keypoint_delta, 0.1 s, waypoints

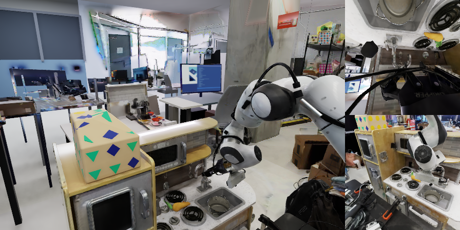R 188 610 989, -53 63 56, -73 0 -68, 49. Camera 864, 0 27 96, 100 0 0

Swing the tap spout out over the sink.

R490510510503500503497500497
